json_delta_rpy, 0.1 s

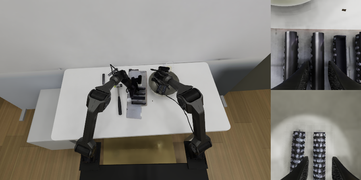R 444 -181 67, 28 -31 -91, -37 -91 20, 29. L 398 14 33, -10 -49 -87, -100 7 7, 29. Camera -131 38 1007, 49 -1 -87, -3 -100 -1

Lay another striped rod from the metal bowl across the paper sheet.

{"right": {"position": {"x": 3.0, "y": -3.3, "z": -9.4}, "rotation": {"roll": -0.6, "pitch": -0.2, "yaw": 0.0}}, "left": {"position": {"x": -0.6, "y": -0.1, "z": 0.6}}}
